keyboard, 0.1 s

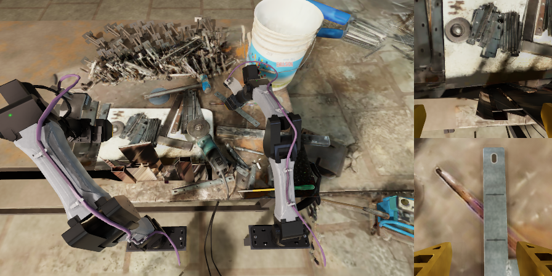R 120 779 628, -38 84 39, 71 -1 70, 50. L -345 521 311, 1 88 48, 100 0 -1, 93. Camera 810, 0 88 48, 100 0 0

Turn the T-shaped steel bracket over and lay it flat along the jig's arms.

R> f2 w1
